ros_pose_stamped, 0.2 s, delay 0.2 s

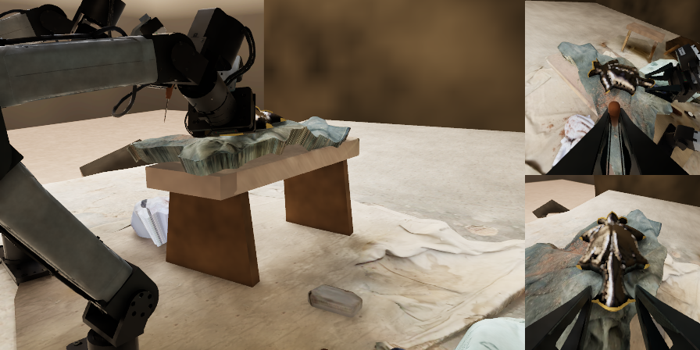R 283 -127 303, 71 52 -47, 63 -77 10, 57. L 265 64 376, 63 -63 -46, -61 -76 21, 13. Camera -189 -745 415, 64 73 -24, 75 -66 0
right_pose: {position: {x: 0.2833, y: -0.1266, z: 0.3034}, orientation: {x: -0.799, y: -0.312, z: -0.497, w: 0.132}}
right_gripper: {position: 0.0571}
left_pose: {position: {x: 0.2653, y: 0.0643, z: 0.3765}, orientation: {x: 0.821, y: -0.233, z: 0.455, w: 0.254}}
left_gripper: {position: 0.0132}

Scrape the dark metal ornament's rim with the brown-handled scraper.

right_pose: {position: {x: 0.2847, y: -0.1283, z: 0.3054}, orientation: {x: -0.800, y: -0.306, z: -0.501, w: 0.128}}
right_gripper: {position: 0.0163}
left_pose: {position: {x: 0.3011, y: 0.0604, z: 0.4050}, orientation: {x: 0.732, y: -0.292, z: 0.559, w: 0.259}}
left_gripper: {position: 0.0000}
